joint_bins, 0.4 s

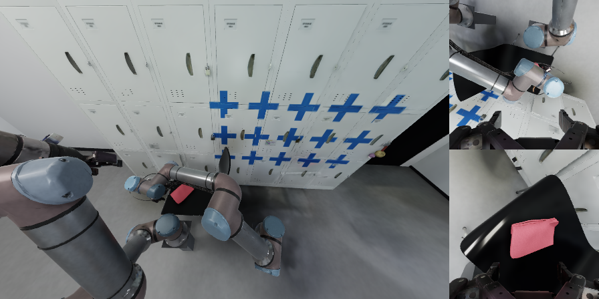R joints 160 -52 64 -94 -111 204, 209 375 171, 27 -25 -93, 69 -62 37, 87. L joints 108 -130 63 -48 -105 0, 55 386 676, 48 -12 -87, -20 95 -24, 87. Camera -220 -28 1049, 71 1 -71, 2 -100 0

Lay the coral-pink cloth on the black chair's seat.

done
